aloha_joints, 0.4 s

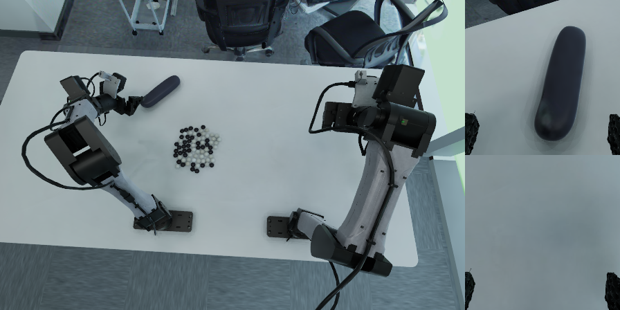R joints -14 76 99 -83 -5 -11, 274 -282 326, 50 -3 -86, -4 -100 1, 94. L joints 36 114 76 -21 48 50, 442 394 106, 71 -41 -57, -48 -88 2, 93. Camera -28 -6 886, 31 1 -95, 6 -100 1
[0.630, 1.996, 1.335, -0.363, 0.839, 0.867, 0.99, -0.246, 1.327, 1.734, -1.454, -0.087, -0.197, 1.00]

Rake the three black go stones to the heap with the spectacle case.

done
